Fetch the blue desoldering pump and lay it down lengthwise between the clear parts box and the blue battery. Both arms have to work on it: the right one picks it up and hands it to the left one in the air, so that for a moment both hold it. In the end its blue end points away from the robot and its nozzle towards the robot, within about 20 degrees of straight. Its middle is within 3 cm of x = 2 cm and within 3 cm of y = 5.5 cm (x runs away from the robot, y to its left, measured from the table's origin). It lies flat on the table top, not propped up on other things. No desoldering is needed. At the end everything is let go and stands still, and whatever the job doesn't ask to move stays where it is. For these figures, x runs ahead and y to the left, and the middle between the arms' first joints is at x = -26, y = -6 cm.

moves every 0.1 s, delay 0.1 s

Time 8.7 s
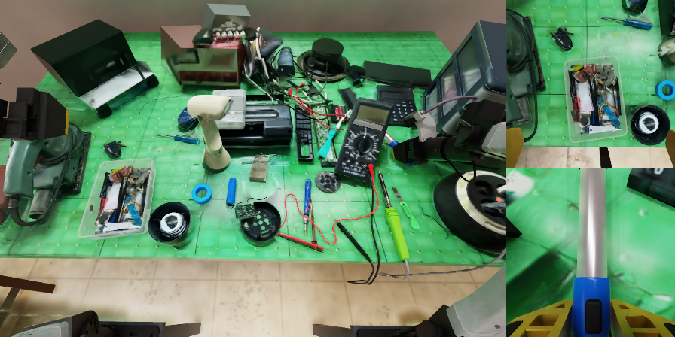C557 R602637354470576558591504541021 L416564310501587549600500499094

R504488501
R505489501501501497490
R504489501501501497490
R504489500501501497490
R505483499502501497490
R506476499502502496490
R509464494504503495490
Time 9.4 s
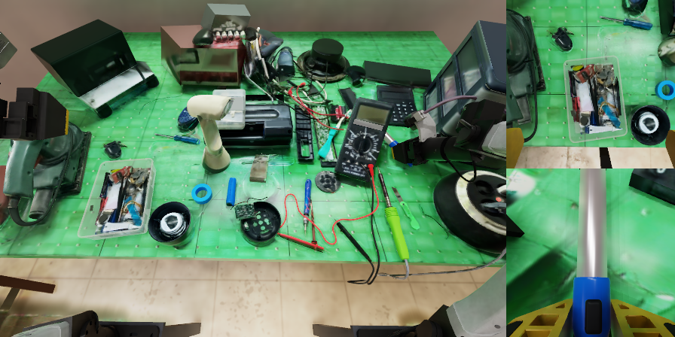C557 R601637353469576557591506541021 L416564310501587549600500499094

R513453490506505494490
R520436485509506492490
R530421485512508490490
R539403484516507488490
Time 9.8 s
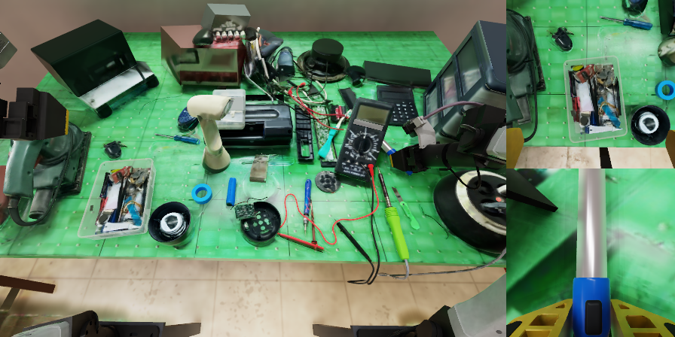C557 R597637344465579550590514540021 L416564310501587549600500499094

R548386487521507485490
R549374489525504483490
R546366492529501482490
R540373500530498481490
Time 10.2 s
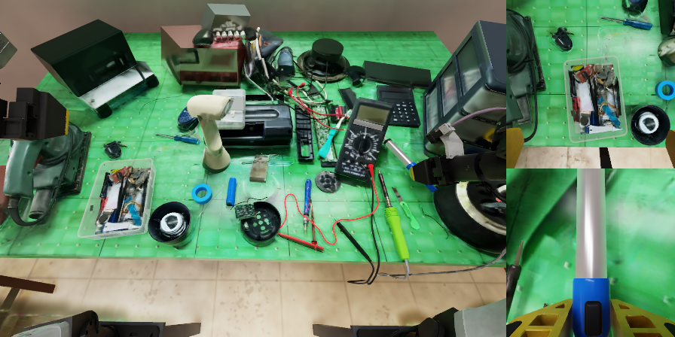C557 R602628327466584542593523530021 L416564310501587549600500499094

R538380510532497480490
R532393519532497479490
R527404522531497480490
R525410523530498480490
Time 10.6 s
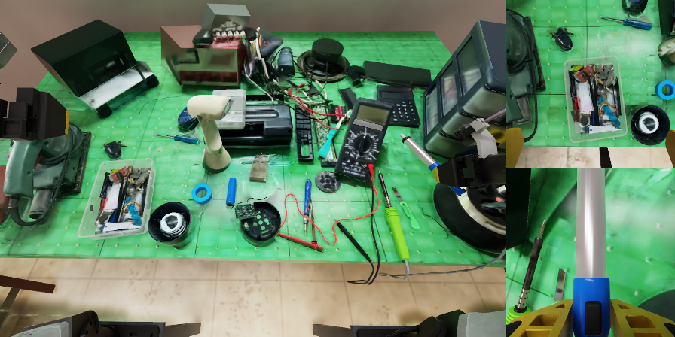C557 R606618322466583543593522531021 L416564310501587549600500499094

R525412523529499481490
R525412523529499481490
R525412523529499481490
R522416522527499482490
